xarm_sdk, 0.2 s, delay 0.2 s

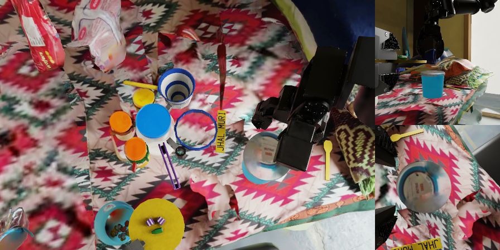R 346 -244 173, 0 0 -100, 56 83 0, 62. L 188 98 155, 42 -91 1, 2 -1 -100, 5. Camera 158 6 865, 34 -8 -94, -23 -97 0
right.set_servo_cartesian([345.7, -244.5, 172.8, -180.0, 0.1, 145.8])
right.set_gripper_position(639)
left.set_servo_cartesian([188.1, 97.8, 154.8, -89.2, 0.6, -155.2])
left.set_gripper_position(52)

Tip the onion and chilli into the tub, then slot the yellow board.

right.set_gripper_position(641)
left.set_servo_cartesian([175.9, 135.1, 128.2, -89.9, 0.4, -155.1])
left.set_gripper_position(0)
